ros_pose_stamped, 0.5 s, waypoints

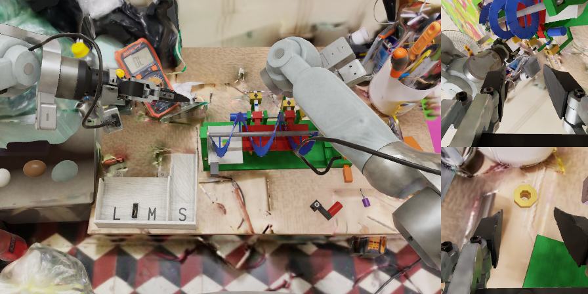R 610 -256 56, 22 -60 -77, -94 -34 0, 47. L 504 130 231, 12 -87 -49, 50 48 -72, 35. Camera 103 46 844, 44 1 -90, 1 -100 -1
right_pose: {position: {x: 0.6101, y: -0.2559, z: 0.0564}, orientation: {x: 0.772, y: -0.539, z: 0.277, w: 0.194}}
right_gripper: {position: 0.0472}
left_pose: {position: {x: 0.5040, y: 0.1297, z: 0.2312}, orientation: {x: 0.194, y: 0.840, z: -0.474, w: 0.182}}
left_gripper: {position: 0.0353}

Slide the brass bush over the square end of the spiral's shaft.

right_pose: {position: {x: 0.6197, y: -0.2832, z: 0.0229}, orientation: {x: 0.767, y: -0.545, z: 0.276, w: 0.194}}
right_gripper: {position: 0.0481}
left_pose: {position: {x: 0.5040, y: 0.1295, z: 0.2315}, orientation: {x: 0.194, y: 0.839, z: -0.474, w: 0.182}}
left_gripper: {position: 0.0359}
